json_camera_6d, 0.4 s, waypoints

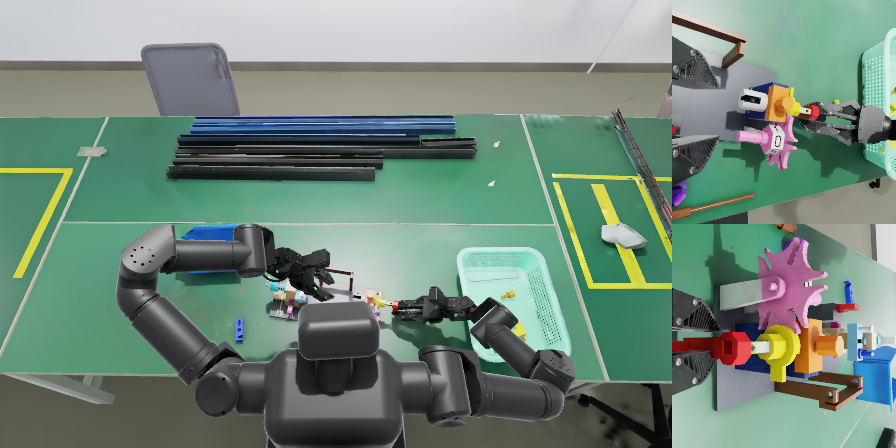R 206 292 1378, -83 16 53, 18 -83 53, 18. L -19 203 1249, 60 45 67, -2 84 -55, 44. Camera 1384, -1 -54 -84
{"right": {"position": [0.206, 0.292, 1.378], "rotation": [-0.524, -0.537, -0.661, 0.184, -0.829, 0.527], "gripper": 0.018}, "left": {"position": [-0.019, 0.203, 1.249], "rotation": [0.803, -0.314, -0.507, -0.019, 0.836, -0.548], "gripper": 0.044}}

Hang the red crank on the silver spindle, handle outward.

{"right": {"position": [0.198, 0.290, 1.378], "rotation": [-0.522, -0.537, -0.663, 0.184, -0.830, 0.527], "gripper": 0.000}, "left": {"position": [-0.019, 0.203, 1.249], "rotation": [0.803, -0.314, -0.507, -0.019, 0.837, -0.547], "gripper": 0.045}}
